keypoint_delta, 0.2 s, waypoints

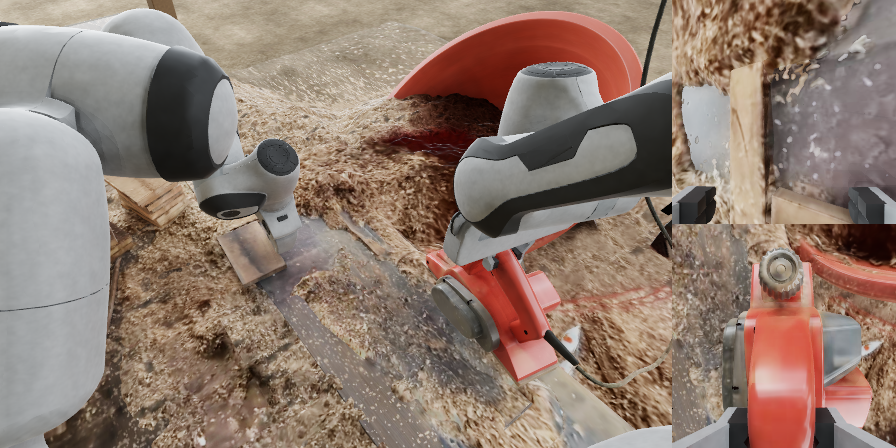R 235 500 407, 3 100 -9, 93 0 37, 31. L -182 670 671, -27 88 39, 45 47 -76, 77. Camera 725, -2 72 69, 100 3 0

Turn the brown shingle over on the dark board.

R502472505523502527464502504 L498483483510502499503499505
